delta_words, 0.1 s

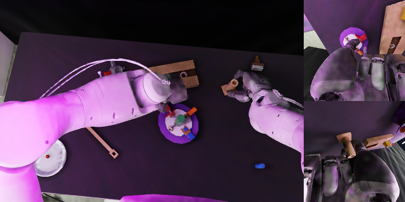R 295 910 296, -30 94 17, -48 0 -88, 38, tips -50 -72 200, -45 -119 200, -24 -78 97, -4 -79 90, 16 -86 80. L 57 840 210, -15 99 -7, 75 16 64, 25, tips -43 83 194, -42 115 194, -24 82 99, -5 83 92, 16 87 82. Camera 953, 0 97 26, 100 0 0

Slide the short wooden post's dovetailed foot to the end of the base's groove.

R left 2 down 8 away 1 tipaway 0 open 3t500499500i500501500 L right 0 tipaway 0 open 2t500501500i500500500m500500500r500500500
